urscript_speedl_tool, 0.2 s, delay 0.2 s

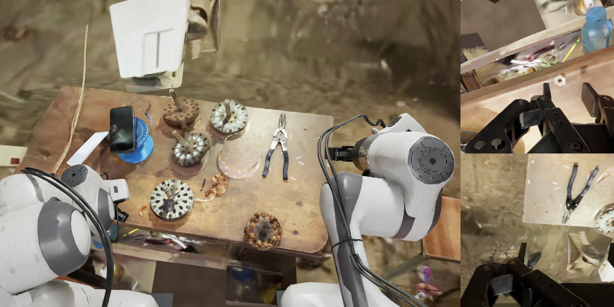R 276 767 386, -2 88 48, -100 -4 2, 88. L -399 1133 343, 0 100 0, -88 0 48, 40. Camera 1170, -2 89 45, 100 2 0

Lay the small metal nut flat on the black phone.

speedl(in_tool([0.000, 0.000, 0.000, 0.00, 0.00, 0.00]), a=5) # right
rq_move(0) # right
speedl(in_tool([-0.001, 0.000, 0.016, 0.00, 0.00, 0.00]), a=5) # left
rq_move(139) # left
